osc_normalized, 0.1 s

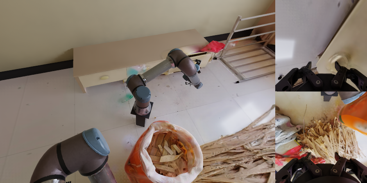R 381 -444 731, 49 1 -87, -3 100 -1, 88. L 445 1185 187, 18 76 -63, -76 51 40, 87. Camera 139 -183 1349, -18 56 -81, 95 30 0

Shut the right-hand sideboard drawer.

[0.000, 0.000, 0.000, 0.000, 0.000, 0.000, -1.00, -0.013, 0.021, -0.001, 0.000, 0.000, 0.000, -0.99]
